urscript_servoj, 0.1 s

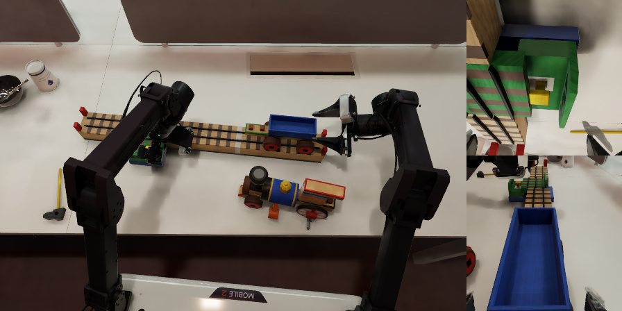R joints -5 142 128 -90 -75 -106, 472 -182 147, 3 97 -26, 100 -3 1, 72. L joints -16 121 109 -79 -30 75, 414 278 104, 7 47 -88, -100 4 -6, 78. Camera 15 5 878, 43 4 -90, 8 -100 0
servoj([-0.0936, 2.4707, 2.2419, -1.5647, -1.3161, -1.8433]) # right
rq_move(47) # right
servoj([-0.2727, 2.1076, 1.9053, -1.3858, -0.5211, 1.3059]) # left
rq_move(27) # left

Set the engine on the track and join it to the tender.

rq_move(46) # right
servoj([-0.2969, 2.1417, 2.0870, -1.5157, -0.5327, 1.2402]) # left
rq_move(11) # left
